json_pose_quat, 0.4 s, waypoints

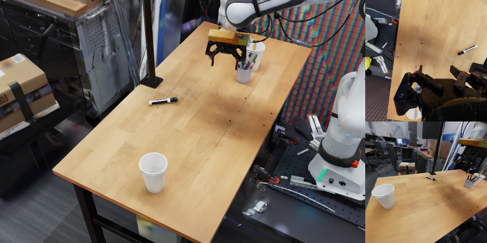R 481 -29 183, -1 11 -99, 94 35 3, 83. Camera -50 1011 989, 42 -60 -69, -82 -57 0
{"arm": {"position": [0.481, -0.029, 0.183], "rotation": [0.037, -0.568, -0.821, -0.044], "gripper": 0.083}}

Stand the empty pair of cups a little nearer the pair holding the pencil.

{"arm": {"position": [0.480, 0.155, 0.127], "rotation": [0.237, -0.548, -0.786, -0.162]}}
